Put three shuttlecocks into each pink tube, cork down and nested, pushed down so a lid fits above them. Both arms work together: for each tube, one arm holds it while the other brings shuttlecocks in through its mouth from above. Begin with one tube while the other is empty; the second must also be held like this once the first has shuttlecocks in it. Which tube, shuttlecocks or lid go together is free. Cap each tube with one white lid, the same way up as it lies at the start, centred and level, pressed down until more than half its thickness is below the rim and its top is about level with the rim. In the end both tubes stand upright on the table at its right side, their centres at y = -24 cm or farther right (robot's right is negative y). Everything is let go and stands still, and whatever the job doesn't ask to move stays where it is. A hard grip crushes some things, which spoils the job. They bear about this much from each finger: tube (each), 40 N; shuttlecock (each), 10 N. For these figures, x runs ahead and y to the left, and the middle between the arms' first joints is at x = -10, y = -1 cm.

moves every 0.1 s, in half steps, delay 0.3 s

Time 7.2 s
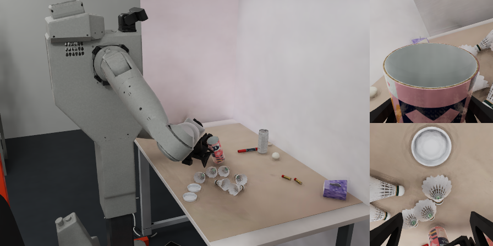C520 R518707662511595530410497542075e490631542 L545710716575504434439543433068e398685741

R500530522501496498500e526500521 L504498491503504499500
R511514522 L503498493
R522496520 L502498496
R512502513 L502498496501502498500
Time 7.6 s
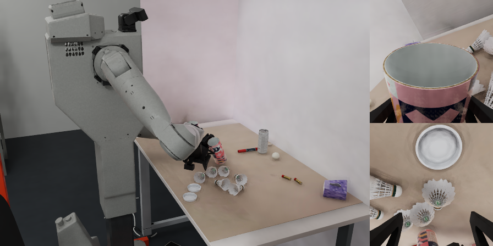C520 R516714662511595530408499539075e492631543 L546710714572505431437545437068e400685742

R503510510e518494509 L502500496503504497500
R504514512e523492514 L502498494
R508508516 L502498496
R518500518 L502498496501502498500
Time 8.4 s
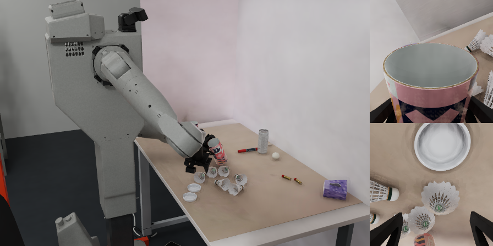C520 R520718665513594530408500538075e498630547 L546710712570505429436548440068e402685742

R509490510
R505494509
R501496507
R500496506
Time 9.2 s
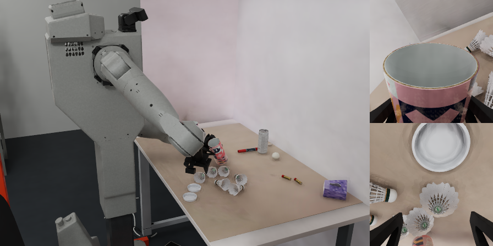C520 R519719666513594530408500538075e499630548 L546710712570505429436548440068e402685743

R501516513
R502534527502498501500
R504554532
R503562529
R501554518e521516534
R499544513e523506529
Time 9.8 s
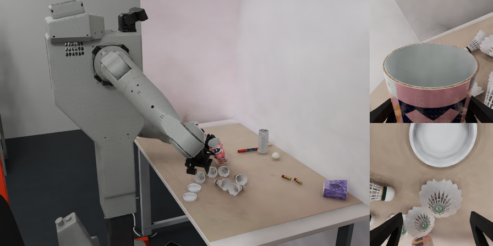C520 R521722669513594532408500538075e500632551 L546710712570505429436548440068e402685743

R508516507498498499481
R519498508499500497481
R508496501501500498490
R502504496
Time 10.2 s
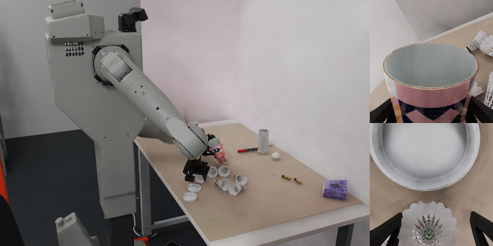C520 R519733673511594531407499537067e503636557 L546710712570505429436548440068e402685743

R494486493495506507500e511486500
R490468492493514512500e513480499
R491438496492520519500
R488418504493524523500
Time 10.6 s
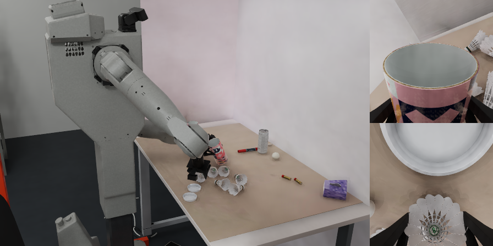C520 R520732673511595531408498539057e504635558 L546710712570505429436548440068e402685743

R483418495491526527500
R478424491491524527500e521464496
R484422502489524526500e535460510
R501412513486528524500
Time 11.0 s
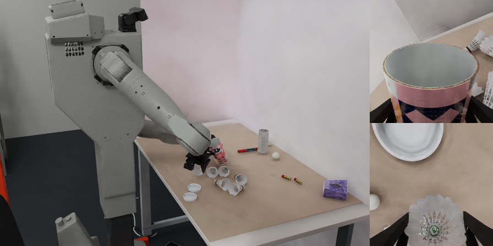C520 R518718674500597524418487555057e507632558 L546710712570505429436548440068e402685743

R520400541484528524500
R528398559482528523500e571466570
R529400577481526527500e581462593
R541396584476528527500e584456606
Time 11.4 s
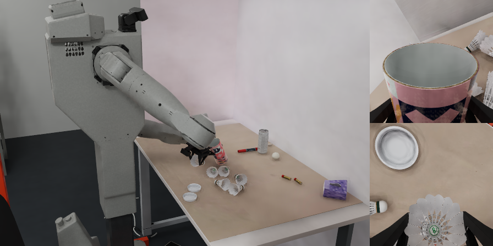C520 R516704673487598514432481571057e512627561 L546710712570505429436548440068e402685743

R546396583475526531500e581454613
R543398586475522535500e576450615
R535408583479518535500e567448611
R531418577480516533500e555448602
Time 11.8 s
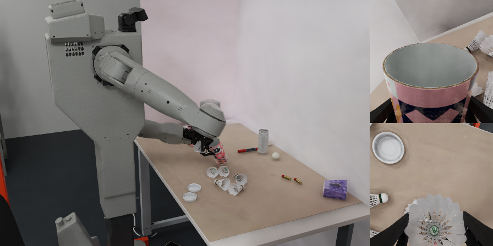C520 R520690684472596506447480582057e523621574 L546710712570505429436548440068e402685743

R527440556486510523500e539456574
R521464539494506510500
R507486514
R503504497
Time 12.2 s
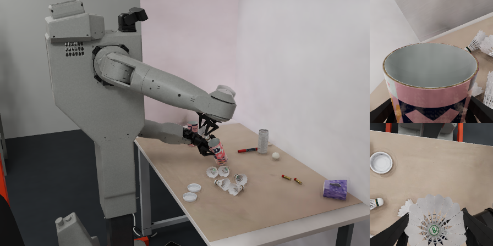C520 R526674698451587497461481590057e533614590 L546710712570505429436548440068e402685743

R502508494
R502504496
R502504496
R502504496
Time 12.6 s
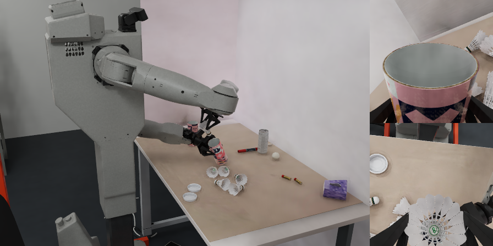C520 R526672700449586497461480590057e535611595 L546710712570505429436548440068e402685743

R502504496
hold
hold
hold
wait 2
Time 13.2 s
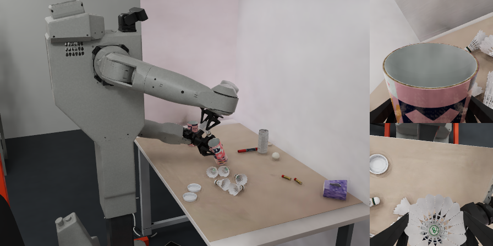C520 R526673700449586497462481590057e535612595 L546710712570505429436548440068e402685743

R510520508
R517540516
R521558524
R513564531
R509554530
R513554527
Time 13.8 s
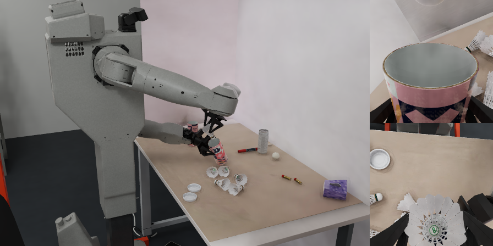C520 R531679700450587497464482592057e535614597 L546710712570505429436548440068e402685743

R518558529
R514546523
R502534520
R503526519
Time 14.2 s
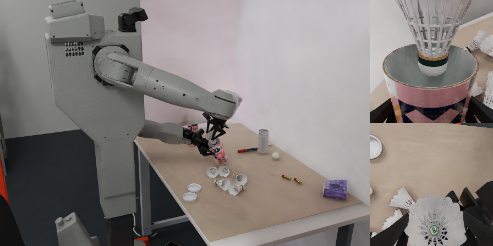C520 R534689704450587497463482591057e534619603 L546710712570505429436548440068e402685743

R503516514500498500517
R498504510500498500517
R493484497499506502510
R493468486499516502500
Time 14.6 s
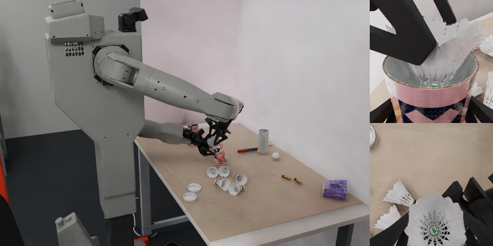C520 R537697707450587497464482591064e533622607 L546710712570505429436548440068e402685743

R494460467497526501500
R505458450497534501500
R519476437496538500500
R523496432496538500500
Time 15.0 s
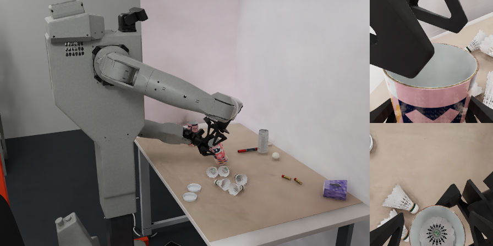C520 R534694705449586499472484595073e533621603 L546710712570505429436548440068e402685743

R524510430495536502500
R520516430495534502500
R510512454497522501500e477510452
R511510457499522502500e476510453
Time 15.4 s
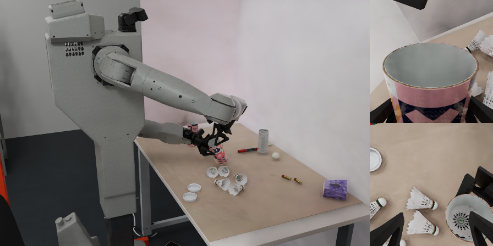C520 R540692693451586510499488599073e531619589 L546710712570505429436548440068e402685743

R514516450497530503500
R505512461497520503500
R511512451497522503500
R517514447497530501500
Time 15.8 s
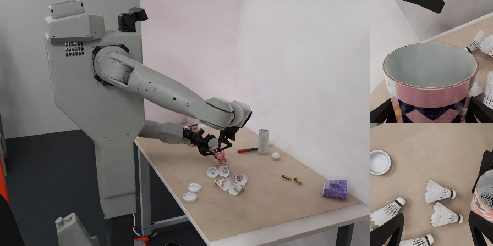C520 R544695683453586518519490598073e526619578 L546710712570505429436548440068e402685743

R511508461497522501500
R512512449497522503500
R517514448497530503500
R511510463497522501500
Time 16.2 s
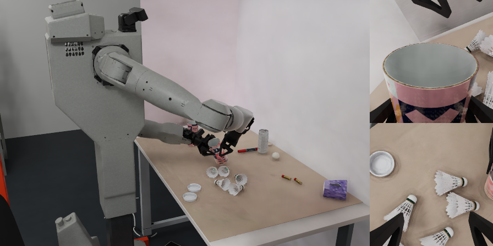C520 R548698673456587523536493593073e522619570 L546710712570505429436548440068e402685743

R511512453497522501500e474504463
R517514447497528501500e470502457
R508514460497522503500
R508518449494524504500
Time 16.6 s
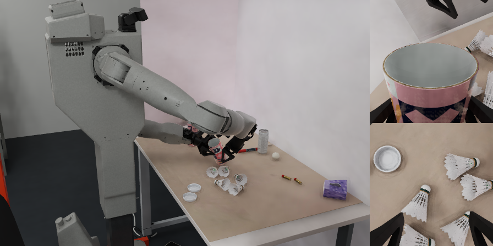C520 R552701664460587528551496586073e518618562 L546710712570505429436548440068e402685743

R517516448497530503500
R513510462499522502500
R512516460497520501500
R517522459497524501500
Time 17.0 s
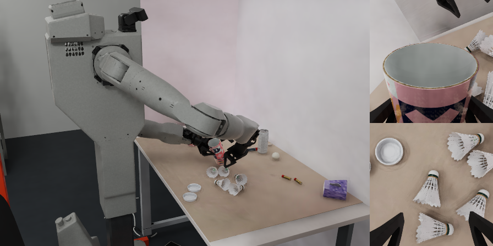C520 R555704656465587534567498575073e514617556 L546710712570505429436548440068e402685743

R505534478497518501500
R493540495497508501500
R488534513500504500500
R489528517
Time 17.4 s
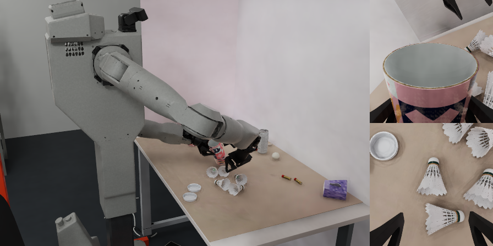C520 R558708647470588536577500564073e511617552 L546710712570505429436548440068e402685743

R489522517
R494514510
R496510509e496516505
R495512511e498516506
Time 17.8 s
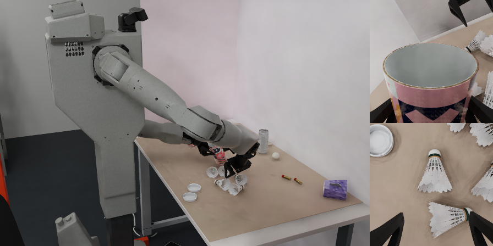C520 R556714648471588537578500562073e510619552 L546710712570505429436548440068e402685743

R490516513
R488516514
R494512515
R497508512
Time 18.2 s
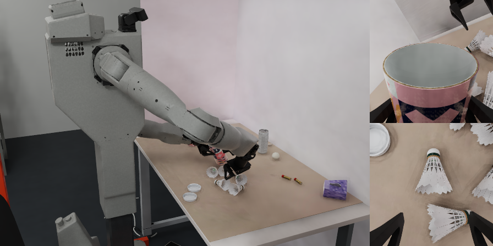C520 R556716648471588537578500562073e509621553 L546710712570505429436548440068e402685743

R497504507
R497500507
R497500507
R499500508
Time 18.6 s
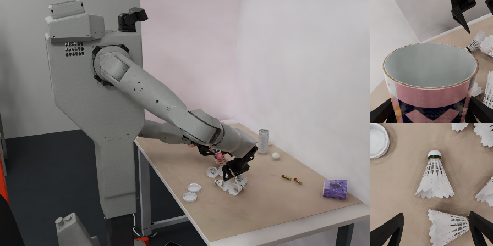C520 R555718649471588537578500562073e510622554 L546710712570505429436548440068e402685743

R499500508
R498500506
hold
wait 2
R493518508
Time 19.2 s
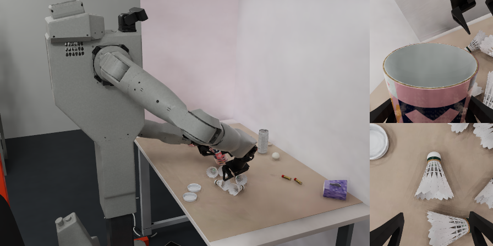C520 R555718650470588537578500562073e510622554 L546710712570505429436548440068e402685743

R484538513
R476554521501498503500
R471560523
R479548520
R485536516
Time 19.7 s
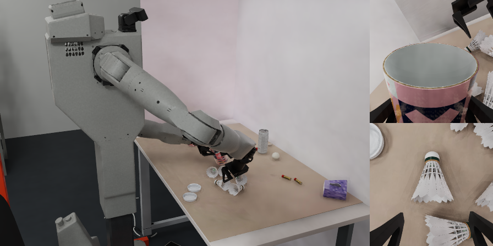C520 R553724652471588537578500562073e510624556 L546710712570505429436548440068e402685743

R494516509500498500483
R501504503500500500483
R502500501500500500492
hold
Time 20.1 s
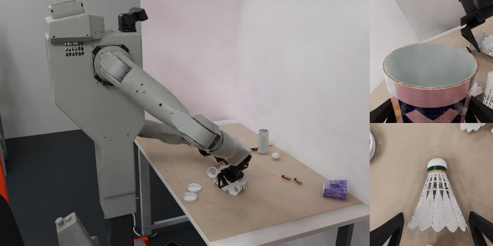C520 R550732655470588537578501563065e510629559 L546710712570505429436548440068e402685743

R500498504502496490500
R501496509503492482500
R495486517505486472500
R486478523504484469500
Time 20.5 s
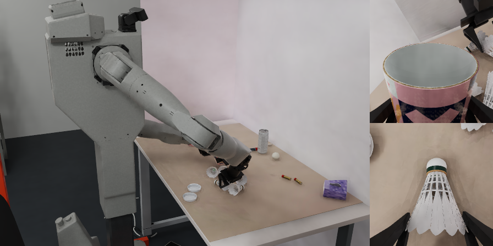C520 R550732656471588537577499563058e510629559 L546710712570505429436548440068e402685743

R483460530503482467500
R482444538501482466500e491488479
R480428550499480465500e495488485
R474424554499480465500
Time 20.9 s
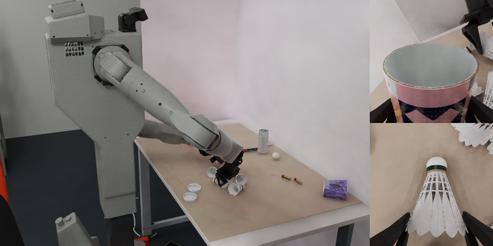C520 R548729661487592536567481572058e509627557 L546710712570505429436548440068e402685743

R466428551498480467500
R473424551499480465500
R476422553499480465500
R476422555497480464500
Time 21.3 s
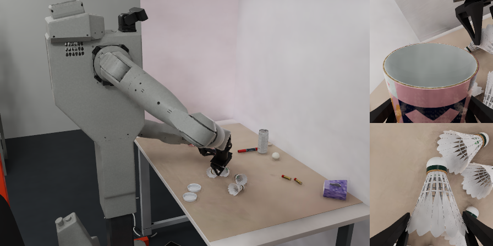C520 R545718669504594535552468579058e509625556 L546710712570505429436548440068e402685743

R474424554497480464500
R474426554499480465500
R473432556500478468500e511506520
R476440549500478468500e510510519
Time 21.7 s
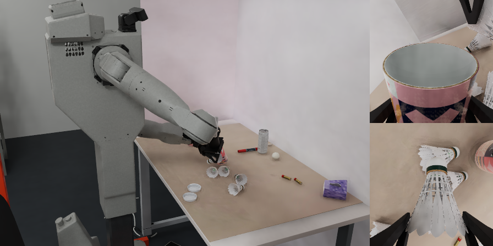C520 R541702678526591533529460587058e512623557 L546710712570505429436548440068e402685743

R476452538498478467500
R475460531498476469500
R480464528498476469500
R488464525498476467500
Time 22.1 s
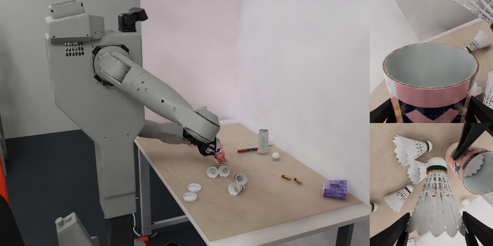C520 R538691687541583537508456590058e514623560 L546710712570505429436548440068e402685743

R489470521498476467500e488518497
R485478516498476469500e480524490
R480488511497476471500
R475494507496474472500
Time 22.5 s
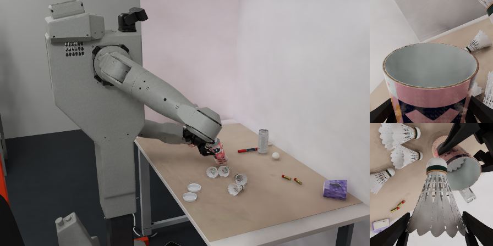C520 R536684692555571544479461590058e515624562 L546710712570505429436548440068e402685743

R485484511498476469500
R491476511498476467500e480516485
R493476512498476469500e474520483
R486486507496476468500
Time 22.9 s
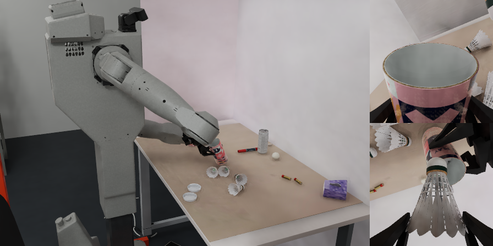C520 R533682695560561552459468585058e513626561 L546710712570505429436548440068e402685743

R480498501494478472500
R486488507495478470500
R494478509496478466500e479508483
R498476510498476467500e475510481
